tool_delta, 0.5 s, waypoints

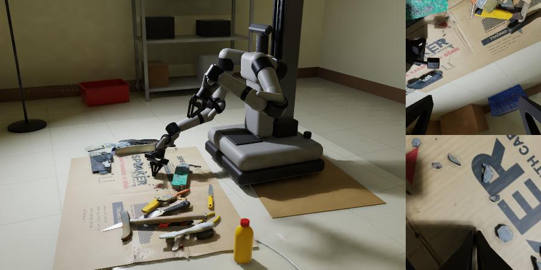R -251 864 1774, -22 87 -45, -91 -2 42, 4. L -53 502 1631, -54 82 -18, -11 -29 -95, 89. Camera 879, 0 34 94, 100 0 0

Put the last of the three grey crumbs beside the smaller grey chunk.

R471528464501501500496
